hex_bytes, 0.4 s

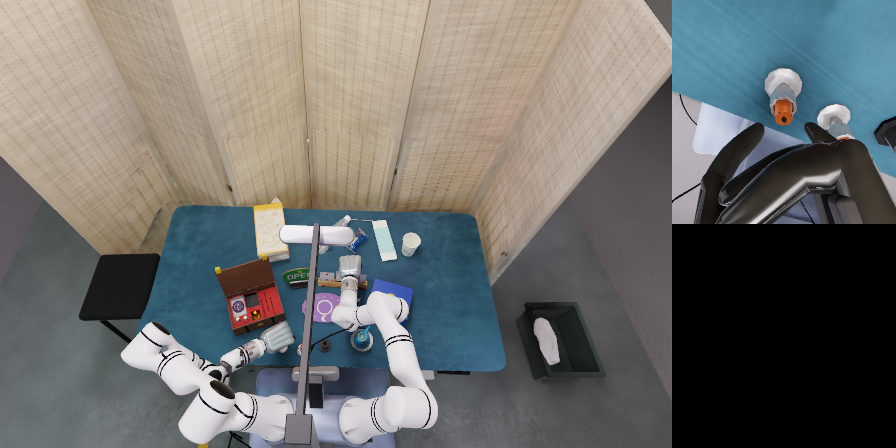R 65 1314 654, -33 94 12, 0 -13 99, 1, tips -18 106 102, -40 111 133, -43 79 93, -54 79 74, -68 84 61. L -172 1326 389, 8 99 -14, 89 -1 45, 31, tips 31 94 119, 53 122 135, 49 78 87, 63 78 74, 72 83 55. Camera 1402, 2 83 56, 100 -2 0

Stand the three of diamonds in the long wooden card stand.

7EE7F2843800800800FFF8008008008008008008008008008008008008008008008008008008008008009EC800800800800800800800800800800800800800800800
